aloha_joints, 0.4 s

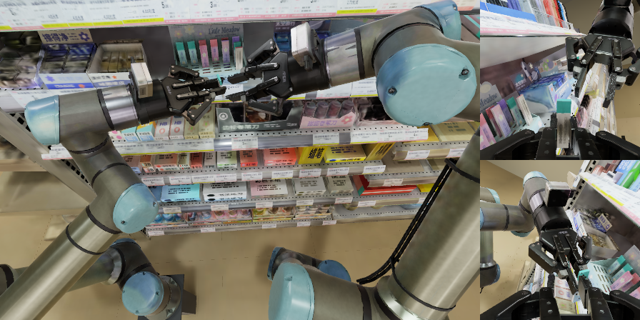R joints 69 -109 52 -23 -27 -311, 281 -15 1322, 25 86 -44, 89 -3 45, 32. L joints 40 -120 99 -151 -106 -158, 319 20 1295, 40 -91 -14, -88 -34 -33, 16. Camera -92 -3 1625, 56 -3 -83, -6 -100 -1
[0.700, -2.096, 1.729, -2.635, -1.847, -2.751, 0.18, 1.205, -1.900, 0.904, -0.402, -0.468, -5.422, 0.37]

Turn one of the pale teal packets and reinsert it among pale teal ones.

[1.024, -1.848, 1.736, -3.084, -2.576, -2.720, 0.00, 1.205, -1.900, 0.904, -0.401, -0.468, -5.422, 0.37]
